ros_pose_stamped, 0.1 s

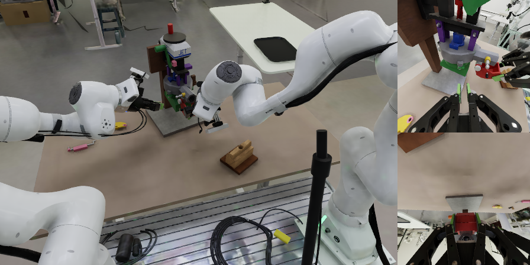R 442 0 157, 55 13 -82, -21 98 2, 55. L 513 127 174, 36 -75 -55, -83 -53 16, 18. Camera -397 231 834, 72 -21 -66, -28 -96 0
right_pose: {position: {x: 0.4424, y: 0.0002, z: 0.1574}, orientation: {x: -0.099, y: 0.949, z: 0.039, w: 0.296}}
right_gripper: {position: 0.0548}
left_pose: {position: {x: 0.5133, y: 0.1267, z: 0.1742}, orientation: {x: 0.789, y: -0.391, z: 0.375, w: 0.291}}
left_gripper: {position: 0.0182}

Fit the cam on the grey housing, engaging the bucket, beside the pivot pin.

right_pose: {position: {x: 0.4424, y: 0.0000, z: 0.1573}, orientation: {x: -0.098, y: 0.949, z: 0.039, w: 0.296}}
right_gripper: {position: 0.0152}
left_pose: {position: {x: 0.5218, y: 0.1407, z: 0.1714}, orientation: {x: 0.828, y: -0.322, z: 0.362, w: 0.281}}
left_gripper: {position: 0.0217}
